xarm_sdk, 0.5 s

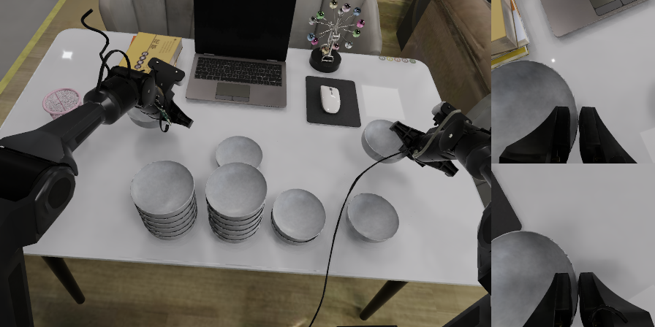R 446 -413 105, 53 -10 -84, -55 -79 -26, 6. L 520 158 103, 52 -11 -85, -43 -89 -15, 7. Camera -9 1 691, 56 -5 -83, 2 -100 7
right.set_servo_cartesian([446.4, -413.1, 105.4, -163.2, -28.2, -42.9])
right.set_gripper_position(54)
left.set_servo_cartesian([520.0, 158.0, 102.6, -169.8, -30.2, -31.1])
left.set_gripper_position(69)

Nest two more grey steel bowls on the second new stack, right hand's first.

right.set_servo_cartesian([445.5, -410.1, 106.2, -163.1, -28.1, -42.7])
right.set_gripper_position(0)
left.set_servo_cartesian([518.3, 156.3, 106.7, -169.6, -30.3, -31.4])
left.set_gripper_position(0)
